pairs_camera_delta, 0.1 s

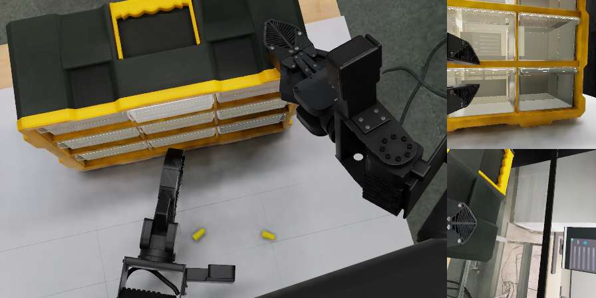R 69 -153 680, -45 -70 56, 87 -48 11, 0. L -79 16 877, 15 -94 30, -1 31 95, 29. Camera 960, 0 -22 -98

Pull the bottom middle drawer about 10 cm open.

R: position x=+1 y=+3 z=+6 rotation rx=-0.9 ry=+0.5 rz=-0.2 | L: position x=+1 y=-1 z=+0 rotation rx=+0.0 ry=-0.2 rz=+0.3 grip=+1
